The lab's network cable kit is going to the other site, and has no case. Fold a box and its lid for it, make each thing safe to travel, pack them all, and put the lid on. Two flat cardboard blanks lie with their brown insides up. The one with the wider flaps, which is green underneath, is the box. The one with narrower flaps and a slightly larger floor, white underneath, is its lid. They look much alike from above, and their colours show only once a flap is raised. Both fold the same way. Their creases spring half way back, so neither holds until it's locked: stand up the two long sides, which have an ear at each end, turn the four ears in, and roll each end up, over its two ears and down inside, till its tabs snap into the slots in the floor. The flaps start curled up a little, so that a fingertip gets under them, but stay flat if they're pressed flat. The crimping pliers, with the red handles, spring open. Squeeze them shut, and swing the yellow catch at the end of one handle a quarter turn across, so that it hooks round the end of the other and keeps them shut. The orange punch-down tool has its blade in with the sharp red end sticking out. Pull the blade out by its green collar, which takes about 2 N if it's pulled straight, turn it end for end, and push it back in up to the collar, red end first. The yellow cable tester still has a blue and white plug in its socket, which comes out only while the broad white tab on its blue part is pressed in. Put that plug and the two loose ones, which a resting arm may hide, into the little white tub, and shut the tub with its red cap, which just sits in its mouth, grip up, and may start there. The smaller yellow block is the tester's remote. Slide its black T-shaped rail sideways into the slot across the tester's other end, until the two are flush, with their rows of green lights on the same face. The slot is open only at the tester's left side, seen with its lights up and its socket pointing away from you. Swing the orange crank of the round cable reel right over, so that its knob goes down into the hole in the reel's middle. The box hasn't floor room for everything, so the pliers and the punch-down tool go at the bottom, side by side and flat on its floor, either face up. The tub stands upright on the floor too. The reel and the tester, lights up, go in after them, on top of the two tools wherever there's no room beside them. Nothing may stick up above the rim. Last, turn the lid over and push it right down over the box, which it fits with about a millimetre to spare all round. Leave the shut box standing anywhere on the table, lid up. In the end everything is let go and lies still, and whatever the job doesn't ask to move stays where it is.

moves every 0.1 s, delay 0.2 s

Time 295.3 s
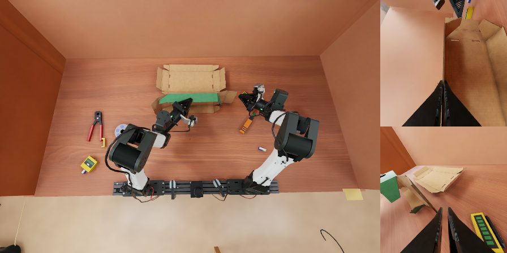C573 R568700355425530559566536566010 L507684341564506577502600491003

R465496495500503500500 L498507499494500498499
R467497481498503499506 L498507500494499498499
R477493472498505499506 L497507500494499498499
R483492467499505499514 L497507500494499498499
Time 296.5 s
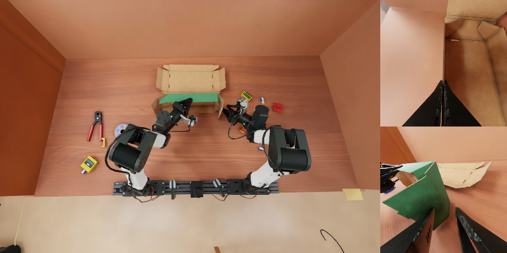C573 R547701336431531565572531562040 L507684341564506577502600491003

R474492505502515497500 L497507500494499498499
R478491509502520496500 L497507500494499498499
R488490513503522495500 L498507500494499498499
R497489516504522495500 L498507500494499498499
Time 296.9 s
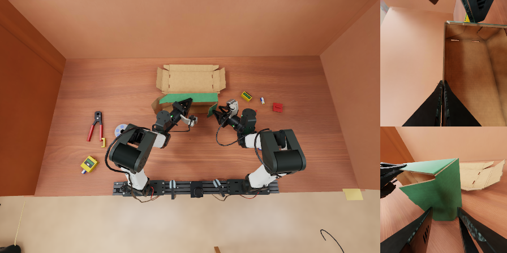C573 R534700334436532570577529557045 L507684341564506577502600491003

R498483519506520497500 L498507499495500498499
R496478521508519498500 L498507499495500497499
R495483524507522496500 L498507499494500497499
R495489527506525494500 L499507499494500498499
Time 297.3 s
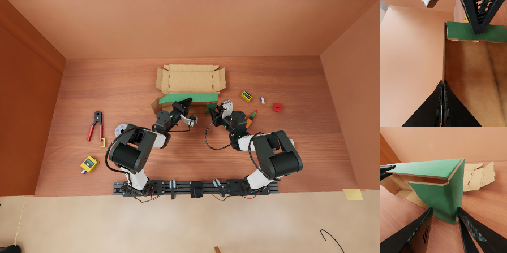C573 R533701336450535579587523544045 L506684341563506577502600491003

R497489528506525494493 L499507498494501498499
R500489527506525494493 L500507497494502498499
R503488525506523495488 L502507496494503497499
R504488523507521496491 L502507496494503497499
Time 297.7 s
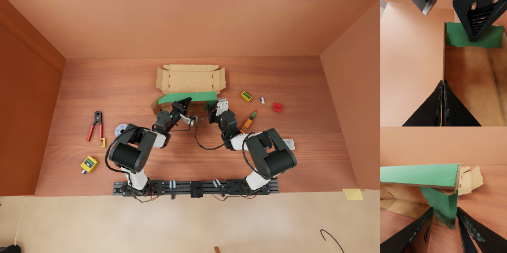C573 R532700342474535590596513523039 L505684342561506579502600492003

R507488520507519497481 L502507495494503497499
R507488517506517498485 L503507495494504497499
R505488514505513500492 L503507495494504497499
R504490510504509500500 L504507494494504497499
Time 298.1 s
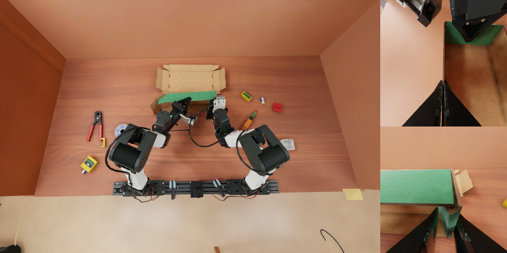C573 R534701346489534593599507509021 L505684342560506580502600492003

R505493507503507500500 L504507494494505497499
R506495505503506500500 L504507494494505497498
R507497504502505500500 L504507494494505497499
R507499503502505499500 L504507494494505497499
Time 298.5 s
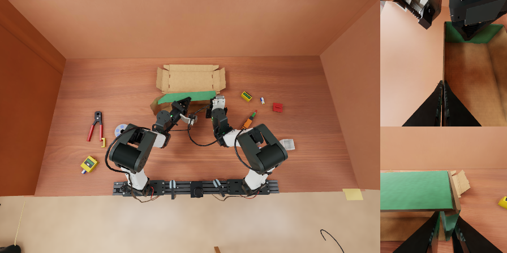C573 R534700347493533594600505506018 L505684342560506580502600492003

R506499502501505499500 L504507494494505497499
R506499502501505499500 L504506494495504497499
R506498502501505499500 L504506494495504497499
R506498502501505499500 L504507494494504497499
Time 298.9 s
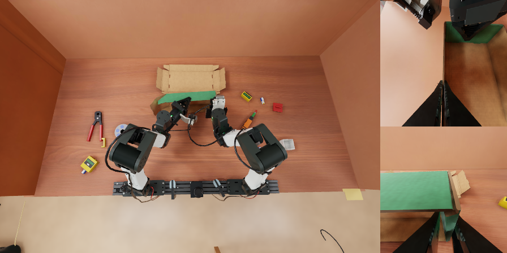C573 R534700347493533594600506506017 L505684342560506580502600492003

R505499502501505499500 L504507494494504497499
R505498502501505499500 L504506494495504497499
R506498502501505499500 L504506494495504497499
R506498502501505499500 L504507494494504497499
R506499502501505499500 L504507494494504497499
R506499502501505499500 L504506494495504497499
R505498502501505499500 L504506494495504497499
R506498502501505499500 L504507494494504497499
R505498502501505499500 L504507494494504497499
R507497503501505500482 L504506494495504497499
R509496504502505500482 L504506494495504497499
R507496503502504501492 L504507494494505497499
R505496503501504503492 L504507494494505497499
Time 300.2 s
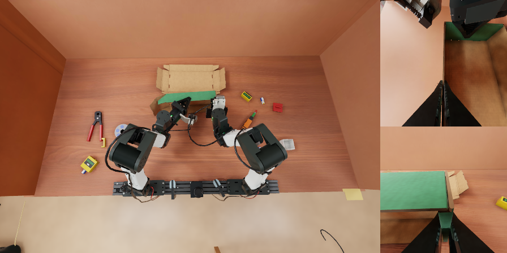C573 R535700347495533594600503505008 L505684342560506580502600492003

R506498502501504503492 L503496497500502498499
R506499502501504503492 L502487501504500499499
R506499501501504503492 L502487501504499500499
R506499501501504503492 L501482505507497501499
R506499501501504503492 L499477508510495501499
R505499501501504503492 L498475510511494502499
R505499501501504503492 L499477510510495502499
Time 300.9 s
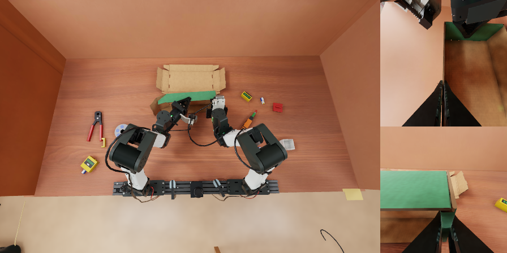C573 R535700347495533594600502505008 L505684342560506580502600492003

R504499501501504503492 L498476510510495502499
R504499501501504503492 L497480509509496502499
R504499501501504503492 L496483508508496502498
R504499501501504503492 L496486508507496502498
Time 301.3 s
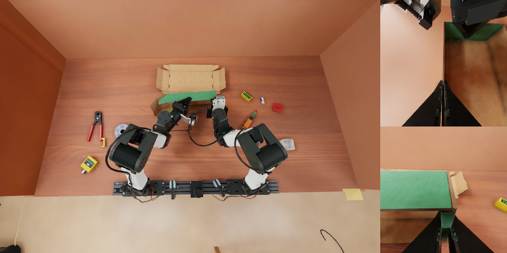C573 R535700347495533594600502505008 L505684342559506580501600492003

R504499501501504503492 L496489507506496503498
R504499501501504503492 L495492506505496503498
R504499501500504503492 L494494506505496503498
R504499501500503503492 L495494506505496503498
R504499501500503503492 L495494506505496503498
R503499501500503503492 L495494506505496503498
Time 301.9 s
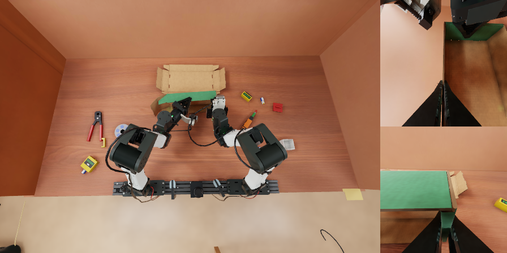C573 R535700347495532595600502505008 L505684342559505580501600492003

R503499501500503503492 L494494506504496503498
R503499501500503503492 L494494506504496503498
R503499501500503503492 L494494506505496503499
R503499501500503503492 L494493506505496503499
R503499501500503503492 L494494506504496503498
R503499501500503503492 L494494506504496503498
R503499501500503503492 L495493506505496503499
R503499501500503503492 L494493506505496503498
R503498501501503503492 L494493506505496503498
R503498501501503502492 L494494506504496502498
R503499501500503502492 L494494506504496502498
R503499501500503502492 L494494506504496503514
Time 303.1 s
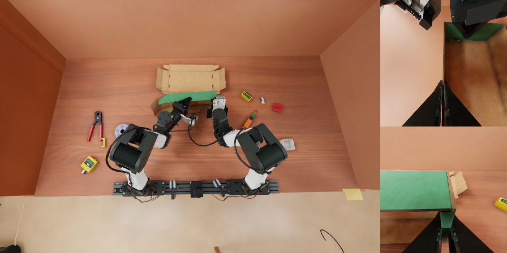C573 R535700347495532595600503504008 L506684342559505580501600493003

R503498501501503502492 L494494506504496503510
R502498501 L494494506504496502505
R502499501 L494492506505496502500
R501499501 L494492506505496502500
R501499501 L494493506505496502500
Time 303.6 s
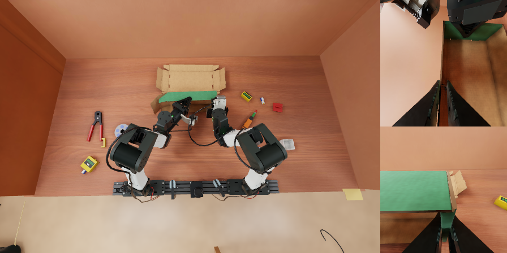C573 R536700347496532595600505503008 L506684342559506580501600492012

R501499501 L494492506504496502500
R502499501 L494493506504496502510
R501499501 L494492506505496502510
L494491506505496502505
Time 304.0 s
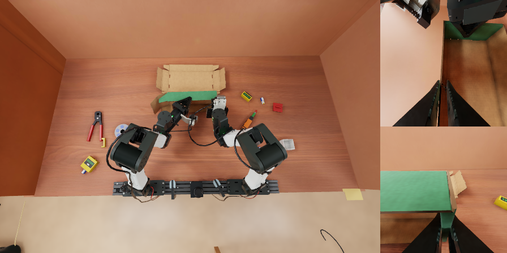C573 R536700347496532595600505502008 L506684342559506580501600492015

L494490506505496502500
L494490506505496502500
L494490506505496502500
L486487497505496502500
L477485488506496502500
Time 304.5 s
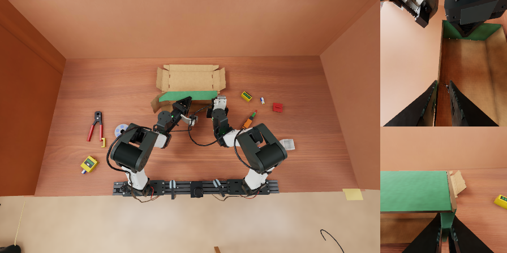C573 R536700347497532595600506501008 L506685342559506580501600492022

L472482480506497502500
R501499501 L469480479507498502500
R502499502 L465477480506498501500
R501499501 L462473481505497499500
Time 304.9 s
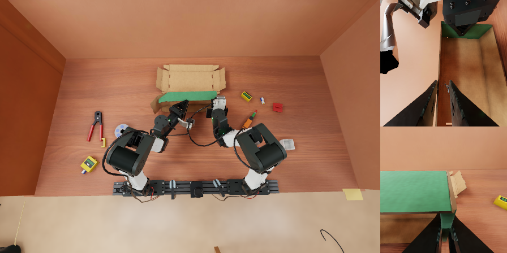C573 R536700347497532595600505501008 L499686336557509582500599490022

R495500500499496498492 L466457484509498497500
R491500499499494497492 L474455486507494493500
R491500499499494496492 L481462486502490490500
R491500499499493495492 L485466489499486488500
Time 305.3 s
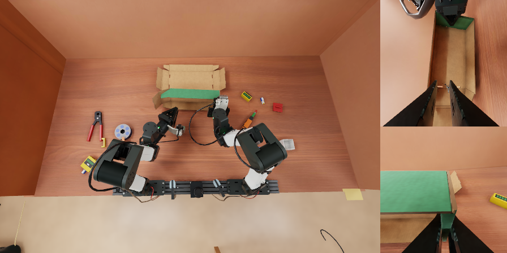C573 R538700348501531595600508496008 L488688328553516583500598482022

R491500500499493495492 L484467493499482487500
R489487500493492496492 L486467496499481486500
R486475500487491497492 L486470497498480485500
R487474493484490499492 L488462502500479484495
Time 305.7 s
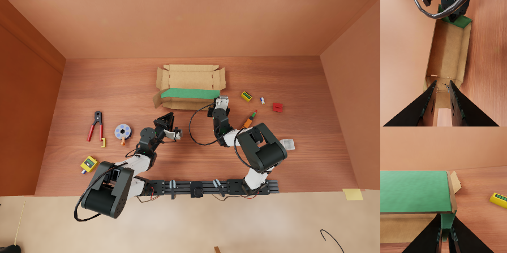C573 R539700348502533595600508495008 L483688322544524587511594468022

R485476490484489501492 L490454506502479483495
R483482487484489503492 L491454506502478482495
R483486486483490504492 L493452507503478482500
R483489484482490504492 L493453507502478481500
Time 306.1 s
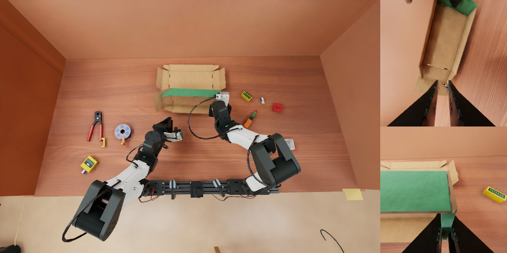C573 R540699344504555583600502494008 L481691317531536588526586456017

R484490484482490505492 L493455506502478481500
R483491487485490505492 L495453508505481482500
R483494489488490505492 L498452510507484483500
R484497490489490504492 L499454510507486485500
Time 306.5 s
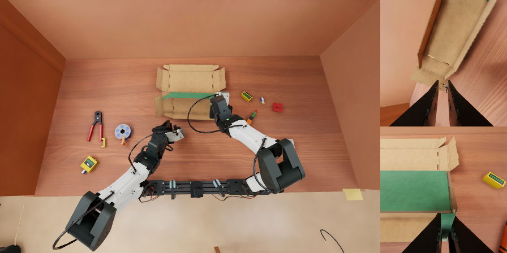C573 R541701338505574567600500493008 L478692314517546587543576451016

R485502489487491503492 L501455510507488486500
R486504486483491503492 L501456508505486484500
R486506484479491504492 L502457506503484482500
R487507484477491505492 L503462505501482482495
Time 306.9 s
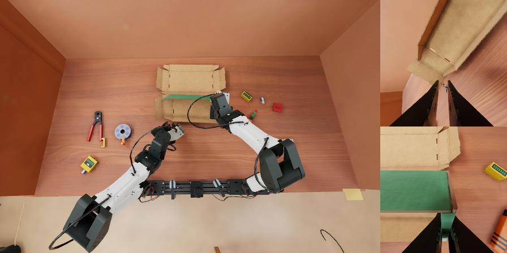C573 R541701334505583556600499493008 L476693312508553584554568452016

R486508485477490505492 L503466506500480482495
R485510486476489505492 L503467507500480481500
R484511487475488505492 L504468507500479480500
R485512488475488506492 L507468506499481479500
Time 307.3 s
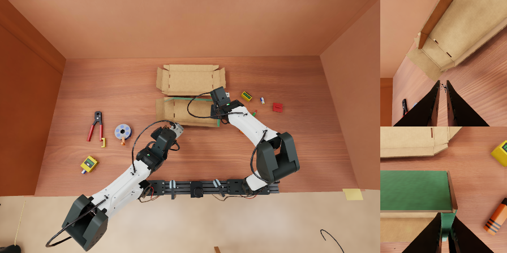C573 R542704330506594534600497492008 L475695308498565576568557453011

R485512489475488506492 L511469506499482478500
R485510490479488506492 L512469508501484479500
R485509490483488507492 L512470510503487481500
R487508489484488506492 L510470511504489483500
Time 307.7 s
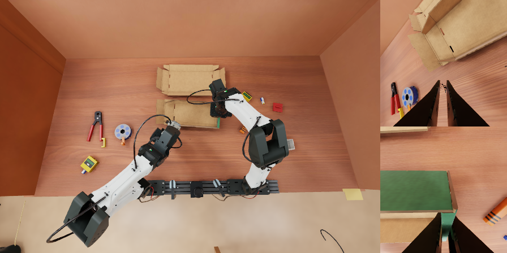C573 R541707329505599510600496491008 L472696304490576564582543462011

R488507489484488506492 L509471512504490485500
R489510489481489506492 L508473510501488484500
R490513487477489506492 L507474509499485483500
R490518488481489506492 L507475508498483481495
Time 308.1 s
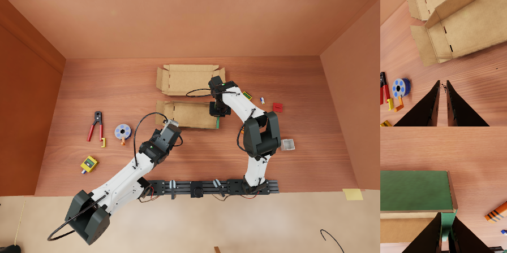C573 R541710328504600494600495492008 L472697302490582557590532470011

R490520490487489507492 L509475508498483481495
R491515490492489505492 L510475511502487483500
R491513488492490505492 L511476511501487483500
R492513488493490504492 L509477510500487484500
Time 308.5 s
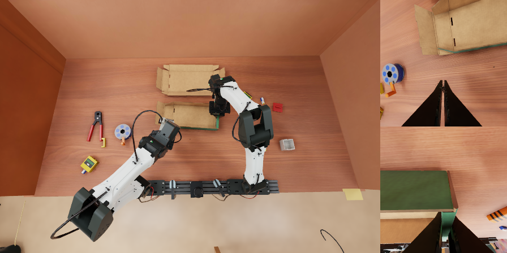C573 R540713327503598480600496493008 L471698298489589544596521483003

R492513488493491504492 L510476513502490486500
R492512487493491504492 L510476513503491486496
R492513487493491504492 L509477512502490486500
R492512488493490504492 L509477512501490486500
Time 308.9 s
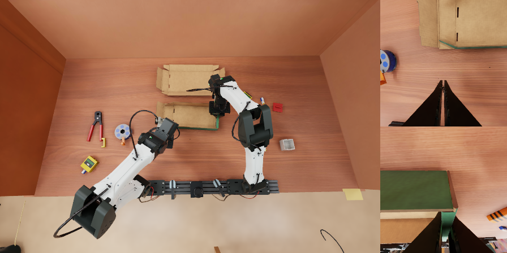C573 R540713327503598480600496494008 L470699295491594533599511495002

R492512488493490504492 L509478513505494489500
R492512488493491504492 L509479514508499492500
R492512488493491504492 L508479515510501494500
R492512488493491504492 L507479516510501495500
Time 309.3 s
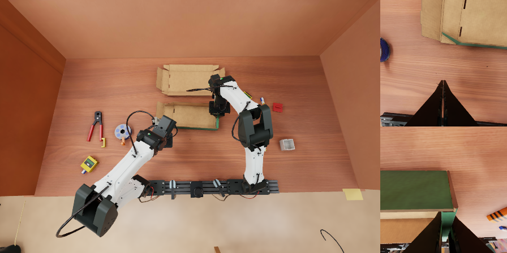C573 R540713327503598480600496494008 L470700293494597525600505505000

R492512488493491504492 L506479516510501495500
R492512488493491504492 L506479516510502495500
R492512488493491504492 L506479516510502495500
R492512488493490504492 L506478516510502495500
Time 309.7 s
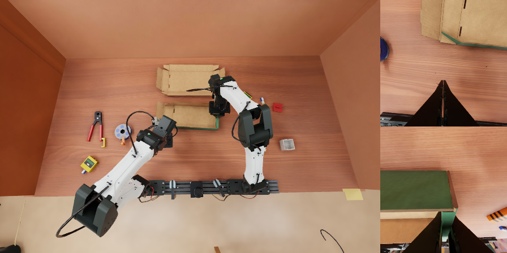C573 R540713327503598479600496494008 L471700293495597525600504506000

R492512488493490504492 L506479516510502496500
R492512487493491504492 L506478516510502496500
R492512488493491504492 L506478516510502496500
R492512488493491504492 L506478516510502496500
R492512487493491504492 L506478516510502496500
R492512488493491504492 L506478516510502496500
R492512487493491504492 L506479516510502496500
R492512488493491504492 L505483514508502497500
R492512487493490504492 L502490509505501498500
R492512487493490504492 L500494506503501499500
R492512487493491504492 L500494506503501499500
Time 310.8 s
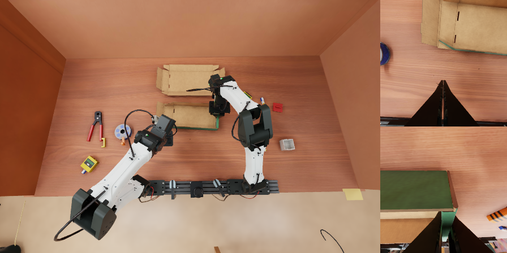C573 R540713327503598479600496494008 L472696295498595531600501505000

R492512487493491504492 L501494506503501499500
R492512488493491504492 L501494505503501499500
R492512487493491504492 L501494505503501499500
R492512488493491504492 L501494505503501499500
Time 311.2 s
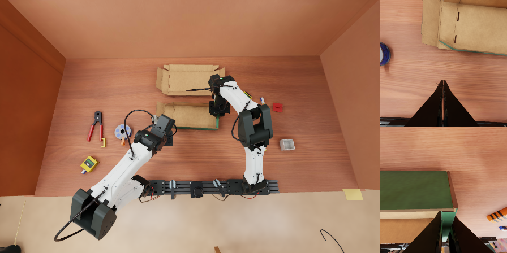C573 R540713327503598479600496494008 L472696295498595531600500505000

R492512488493491504492 L501494505503501499500
R492512488493491504492 L501494505503501499500
R492512488493491504492 L501495505
R492512487493490504492 L501497504
R492512488493490504492 L501498503
R492512487493491504492 L501498502
R492512487493491504492 L501498502
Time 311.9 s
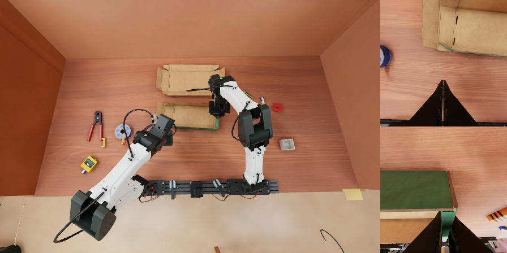C573 R540713327503598479600496494008 L472695296499594533600500504000

R492512487493491504492 L500499501
R492512487493491504492
R492512487493491504492
R492512488493491504492
R494511491494492504492
R494510491494492504492
R494510491494492504492
